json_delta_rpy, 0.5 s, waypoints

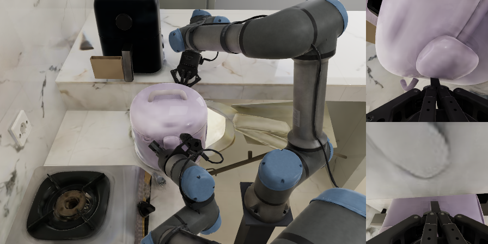R 302 -692 -9, 24 59 -77, -96 26 -10, 0. L 379 -405 -5, 43 -75 -50, -61 16 -77, 0. Camera 279 197 761, 1 -69 -73, -100 -2 0

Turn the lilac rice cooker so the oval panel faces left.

{"right": {"position": {"x": 0.2, "y": 1.7, "z": 1.9}, "rotation": {"roll": 0.2, "pitch": -0.2, "yaw": 0.0}, "grip": 0.01}, "left": {"position": {"x": -2.0, "y": -2.0, "z": 4.0}, "rotation": {"roll": -0.1, "pitch": 0.0, "yaw": -0.1}}}
